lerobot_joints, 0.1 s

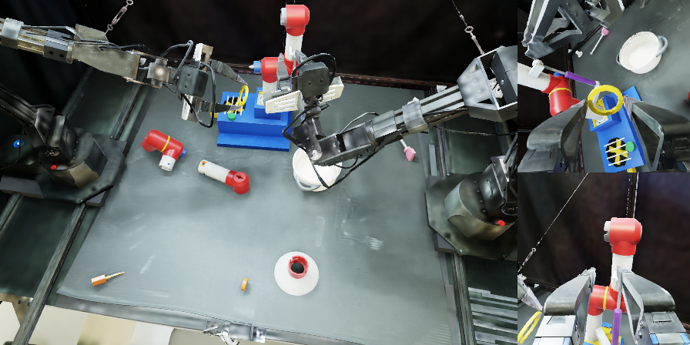R joints 5 14 25 -111 86 130, 160 -24 292, 90 37 24, 37 -93 3, 25. L joints 16 -20 48 48 -2 -1, 113 76 220, 21 -87 -45, -76 14 -64, 44. Camera -426 -59 777, 53 9 -84, 15 -99 -2
{"right_j1.pos": 4.8, "right_j2.pos": 13.5, "right_j3.pos": 24.8, "right_j4.pos": -111.0, "right_j5.pos": 86.4, "right_j6.pos": 130.2, "right_grip.pos": 40, "left_j1.pos": 15.6, "left_j2.pos": -19.9, "left_j3.pos": 47.9, "left_j4.pos": 47.6, "left_j5.pos": -2.2, "left_j6.pos": -0.8, "left_grip.pos": 70}

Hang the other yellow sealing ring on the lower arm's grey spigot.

{"right_j1.pos": 4.8, "right_j2.pos": 13.5, "right_j3.pos": 24.8, "right_j4.pos": -111.0, "right_j5.pos": 86.4, "right_j6.pos": 130.2, "right_grip.pos": 42, "left_j1.pos": 24.1, "left_j2.pos": -17.2, "left_j3.pos": 43.7, "left_j4.pos": 41.4, "left_j5.pos": -14.6, "left_j6.pos": 23.4, "left_grip.pos": 64}
